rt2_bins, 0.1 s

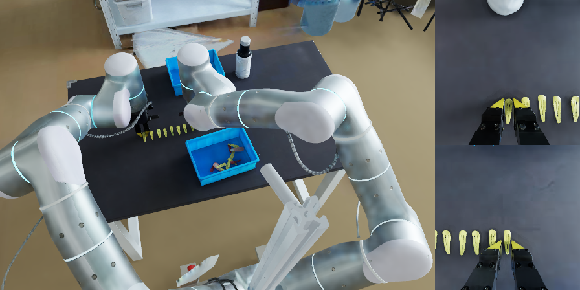R 660 29 17, 0 0 -100, -2 -100 0, 13. L 679 248 13, 0 0 -100, -4 -100 0, 12. Camera -108 146 1091, 52 -13 -85, -25 -97 0

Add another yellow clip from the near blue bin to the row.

0 128 128 137 128 128 128 213 128 128 128 128 128 128 235
